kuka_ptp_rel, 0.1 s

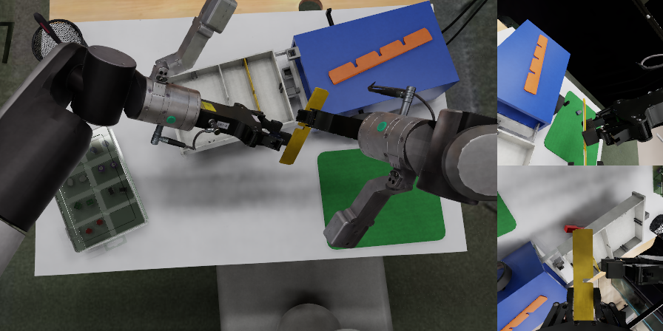R joints 86 35 -101 -119 -25 18 53, 376 39 195, 40 41 -82, 14 86 50, 25. L joints -56 56 74 -88 -70 43 -55, 364 95 184, -14 -86 -50, -69 -28 67, 29. Camera 204 146 816, 17 -1 -98, -6 -100 0

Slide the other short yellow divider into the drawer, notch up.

R: GRIP(0.0)
L: PTP_REL {A1 0.43, A2 -0.72, A3 -0.02, A4 -0.07, A5 -0.21, A6 -0.07, A7 0.90}
L: GRIP(27.5)
